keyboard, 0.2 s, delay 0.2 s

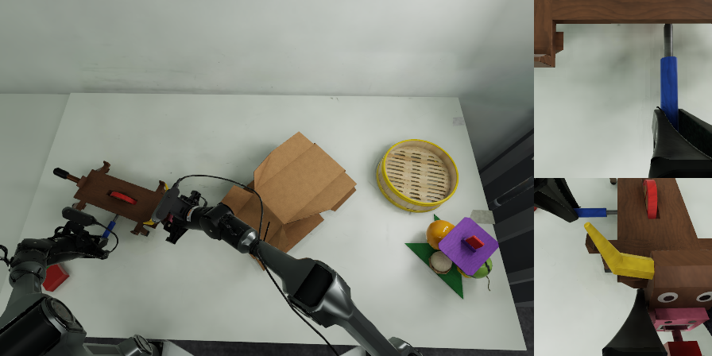R -275 852 292, -70 66 29, 38 0 93, 48. L -469 889 231, 16 91 39, 93 -1 -36, 13. Camera 943, -1 91 43, 100 2 0

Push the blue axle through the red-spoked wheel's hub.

R> r1 x43 L> d1 f1 x13
